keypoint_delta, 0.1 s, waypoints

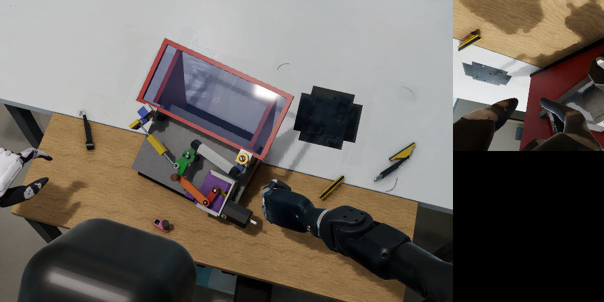R 112 1200 447, 1 68 73, -98 14 -12, 24, tips 1 90 168, 1 137 181, -12 97 120, -32 101 120, -51 103 119. L -339 1097 460, 66 68 34, 19 -58 80, 33, tips -13 107 156, -14 163 161, 5 116 106, 20 117 104, 41 119 105. Camera 1315, 0 91 41, 100 0 0

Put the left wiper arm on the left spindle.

R542510528538514473529508498t500501500i500499500 L496501501501497502498503492t500501500i500500500m500500500
